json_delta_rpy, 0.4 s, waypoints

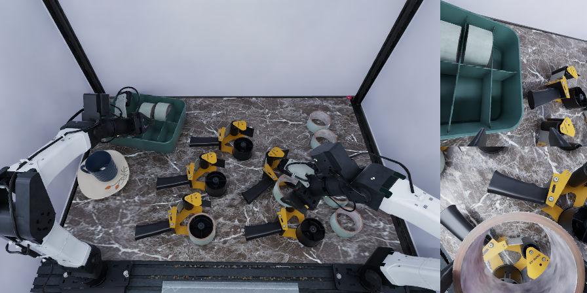R 208 -173 172, 31 48 -82, 83 -56 -2, 87. L 439 290 183, 62 -49 -62, -18 -85 49, 57. Camera -121 12 860, 57 3 -82, 2 -100 -2

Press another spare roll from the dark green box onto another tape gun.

{"right": {"position": {"x": -70.2, "y": -74.7, "z": -25.5}, "rotation": {"roll": 2.4, "pitch": -0.6, "yaw": 5.1}, "grip": 0.72}, "left": {"position": {"x": 47.8, "y": 88.9, "z": -46.0}, "rotation": {"roll": 20.2, "pitch": -0.4, "yaw": -0.6}}}
